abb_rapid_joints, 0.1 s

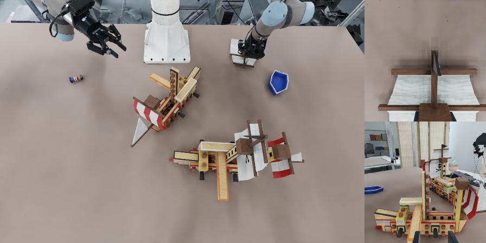R joints 1 -95 111 6 56 13, 277 -183 225, 55 76 -34, 81 -58 0, 43. L joints -10 -73 -120 -116 -115 -68, 91 435 40, -33 8 -94, -24 -97 0, 41. Camera 803 7 704, -42 7 -91, 6 100 5
T_ROB_R: MoveAbsJ [0.6,-95.3,110.5,5.6,56.4,12.9], vmax, fine, tool0;
T_ROB_R: g_MoveTo 42.8;
T_ROB_L: MoveAbsJ [-9.9,-73.3,-120.0,-115.5,-115.3,-67.8], vmax, fine, tool0;
T_ROB_L: g_MoveTo 41.3;

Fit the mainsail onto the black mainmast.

T_ROB_R: g_MoveTo 43.3;
T_ROB_L: MoveAbsJ [-10.2,-71.1,-124.1,-113.4,-115.4,-67.6], vmax, fine, tool0;
T_ROB_L: g_MoveTo 0.9;
